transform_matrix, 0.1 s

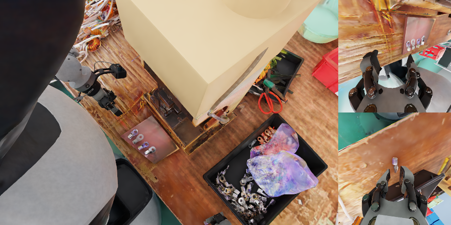R 216 -339 22, 4 34 -94, 33 88 34, 25. L 212 177 77, 17 -47 -87, -7 -88 47, 70. Camera 145 -192 954, 22 24 -95, 75 -67 0
right matrix: -0.944 0.329 0.037 0.216 0.321 0.883 0.343 -0.339 0.080 0.336 -0.939 0.022; gripper: 0.025
left matrix: 0.983 -0.066 0.174 0.212 0.024 -0.883 -0.469 0.177 0.184 0.465 -0.866 0.077; gripper: 0.070

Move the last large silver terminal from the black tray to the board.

right matrix: -0.944 0.328 0.039 0.217 0.321 0.882 0.346 -0.337 0.079 0.339 -0.937 0.020
